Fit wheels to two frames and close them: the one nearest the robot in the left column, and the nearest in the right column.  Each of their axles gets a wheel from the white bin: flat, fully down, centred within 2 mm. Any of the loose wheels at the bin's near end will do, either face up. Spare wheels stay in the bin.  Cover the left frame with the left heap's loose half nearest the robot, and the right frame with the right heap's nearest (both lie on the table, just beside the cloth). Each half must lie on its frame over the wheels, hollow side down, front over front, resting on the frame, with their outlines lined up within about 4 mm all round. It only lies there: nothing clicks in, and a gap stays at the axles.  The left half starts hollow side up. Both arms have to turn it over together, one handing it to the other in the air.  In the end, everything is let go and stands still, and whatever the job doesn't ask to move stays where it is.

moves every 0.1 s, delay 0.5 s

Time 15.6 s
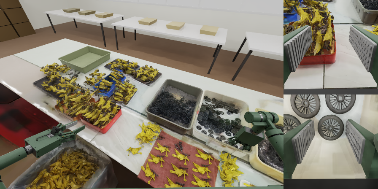C543 R653710342501600499588499453045e639628269 L412650347545540580587501451051e342621210 E500543

R500500500500500500495
R500500500500500500495
R500500500500500500495
R500500500500500500495
R500500500500500500495
R500492499500500500495
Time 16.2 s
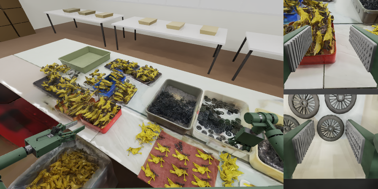C543 R653710342501600499588499453042e639629269 L412650347545540580587501451051e342621210 E500543

R500484499500500500495
R500465501500500500495
R501450501500500500507
R493444500e513488505
R484443497e510489506
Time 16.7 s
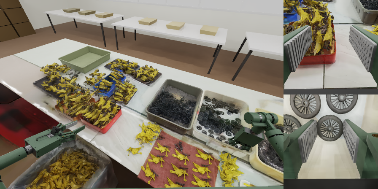C543 R653710342501600499588499453037e639628269 L412650347545540580587501451051e342621210 E500543

R467461491
R450479487501501500500
R441493483
R440501483
R440505482
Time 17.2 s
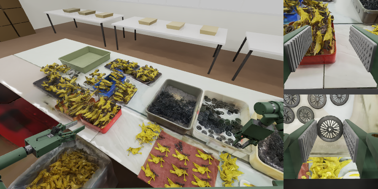C543 R651687341500600498588499453037e642625271 L412650347545540580587501451051e342621210 E500543

R440506482500501500500
R440508482
R440509482
R440509482
R440508482
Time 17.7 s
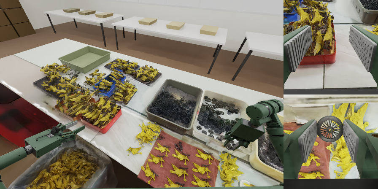C543 R621680331501600499587499452037e631632270 L412650347545540580587501451051e342621210 E500543

R440508482
R440509482500501501500e458508488
R440509481e458506487
R439509481
R440509481
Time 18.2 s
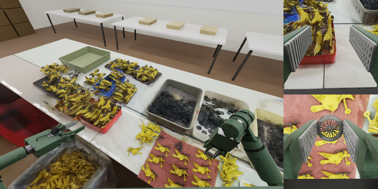C543 R592684322501600499587499450037e615639266 L412650347545540580587501451051e342621210 E500543

R441508481
R440508481
R440508482
R441508482500501500500
R441508481
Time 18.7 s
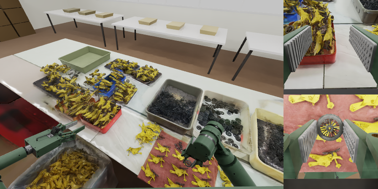C543 R558689310501600499586499449037e593642259 L412650347545540580587501451051e342621210 E500543

R443508482
R447508483
R465512488
R481517494
R493518497
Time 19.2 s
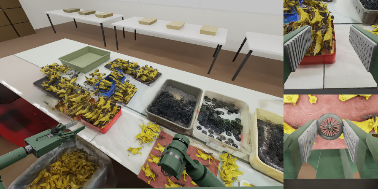C543 R529693301501600499586499449037e577640255 L412650347545540580587501451051e342621210 E500543

R499517499
R501510500
R500502499
R499500499
hold
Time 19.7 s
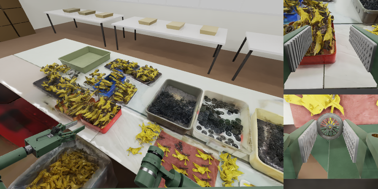C543 R510700295500600499586499449037e566636252 L412650347545540580587501451051e342621210 E500543

hold
hold
R500503499
R500506497
R501507498
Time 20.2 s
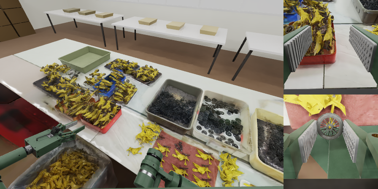C543 R510703294501600499586499449037e567637251 L412650347545540580587501451051e342621210 E500543

R501507499
R500507500
R500507500e505501506
R500503500e505501506
hold
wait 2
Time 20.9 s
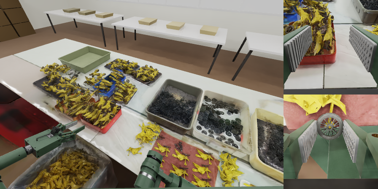C543 R510707294500600499586499449037e568637251 L412650347545540580587501451051e342621210 E500543

hold
R500500500500500500514
R500500500500500500511
R500500500500500500508
hold
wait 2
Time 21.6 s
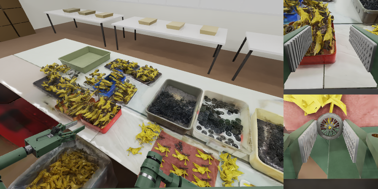C543 R510708294500600499586499449039e569637252 L412650347545540580587501451051e342621210 E500543

R500492500
R500484500
R514477505500505500500
R528472510500510500500
R543480515500514501500
R553490518500517501500
R558494518500518500500
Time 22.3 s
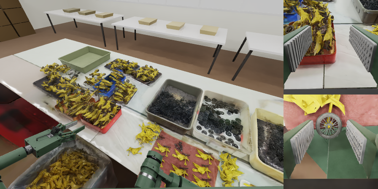C543 R510706294501600499586499449047e570638252 L412650347545540580587501451051e342621210 E500543

R558493519500518500500
R558493519500518500500
R558493519500518500500
R558493519500518500500
R557493519500518500500
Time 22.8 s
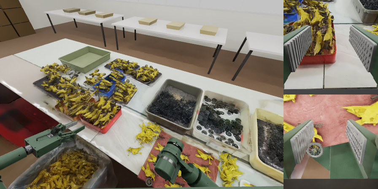C543 R530696301500600499571499430047e577640253 L412650347545540580587501451051e342621210 E500543

R557492520500518500500
R558492520500518499500
R558493519500518499500
R558493519500518500500e516498513
R558492520501519500500e516496516
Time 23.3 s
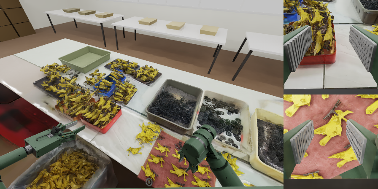C543 R561692312499600499544499410047e589643255 L412650347545540580587501451051e342621210 E500543

R557492519501518500500
R558492519500518500500
R558492519500518500500
R558492519500518500500
R558492519500518500500
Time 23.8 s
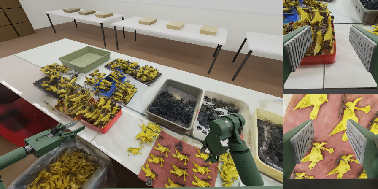C543 R592688323500600499511499401047e599642263 L412650347545540580587501451051e342621210 E500543

R558492520500518500500
R558492519500518500500
R559492519500519500500
R559493519500519500500
R550511516500516500500
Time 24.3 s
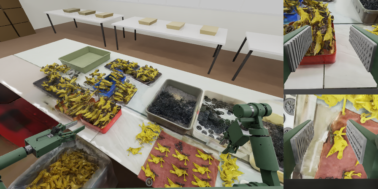C543 R623684334499600499477499403047e612637273 L412650347545540580587501451051e342621210 E500543

R542529513500513500500e513489507
R523543506500507500500
R505550501
R499539497
R500524498
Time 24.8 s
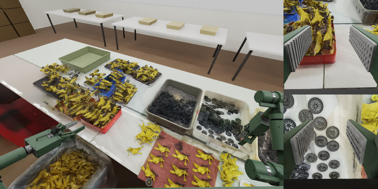C543 R653682345499600499445499416047e625627284 L412650347545540580587501451051e342621210 E500543

R500511499
R499502499
hold
hold
hold
